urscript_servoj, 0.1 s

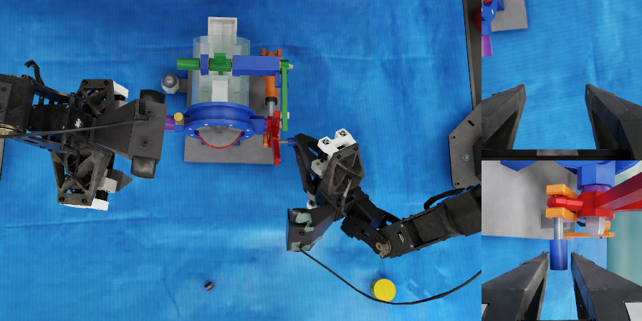R joints 29 16 45 -82 64 73, 13 -111 88, 73 53 -44, 51 2 86, 12. L joints -6 -14 30 -1 54 0, -39 132 192, -5 -33 -94, -99 10 2, 39. Camera -168 -2 809, 21 -2 -98, 1 -100 2
servoj([0.5068, 0.2739, 0.7774, -1.4295, 1.1170, 1.2677]) # right
rq_move(199) # right
servoj([-0.1013, -0.2437, 0.5276, -0.0203, 0.9464, 0.0064]) # left
rq_move(79) # left

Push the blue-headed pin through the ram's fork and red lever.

servoj([0.5105, 0.2739, 0.7767, -1.4336, 1.1143, 1.2665]) # right
rq_move(214) # right
